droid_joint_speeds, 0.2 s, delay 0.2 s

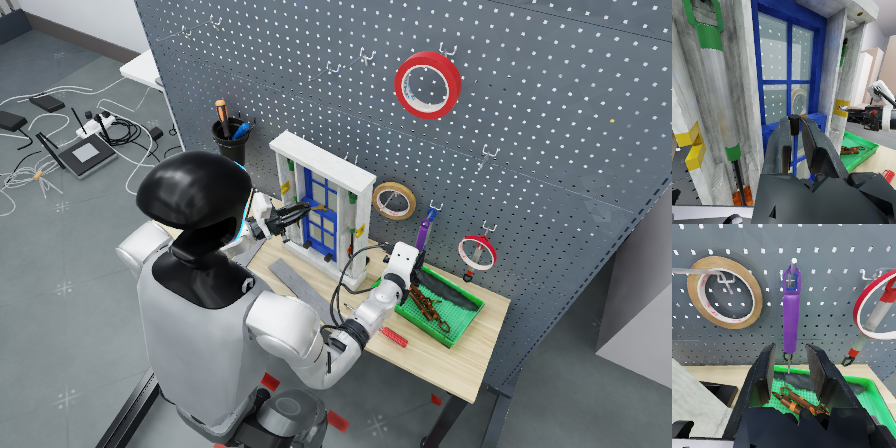R joints -26 -10 -13 11 7 6 8, 392 -204 176, 99 3 -15, 3 -100 -1, 33. L joints -25 29 -28 10 -31 -30 -11, 335 54 233, 79 -58 21, -59 -80 0, 13. Camera -223 -360 1014, 55 32 -77, 51 -86 0

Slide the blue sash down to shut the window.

[0.00, 0.00, 0.00, 0.00, 0.00, 0.00, 0.00, 0.58, -0.04, -0.11, -0.01, 0.28, 0.02, -0.18, -0.09, 1.00]
